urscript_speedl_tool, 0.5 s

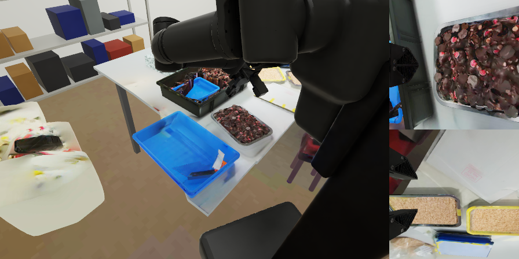R 628 519 967, 2 71 71, 3 -71 71, 48. L 159 545 835, -22 91 35, -86 -1 -51, 0. Camera 657, 0 67 74, 100 0 0

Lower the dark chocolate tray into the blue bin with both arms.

speedl(in_tool([0.335, -0.193, -0.062, 0.49, 0.80, -0.27]), a=5) # right
rq_move(141) # right
speedl(in_tool([0.003, -0.002, 0.000, 0.00, 0.00, 0.00]), a=5) # left
rq_move(255) # left
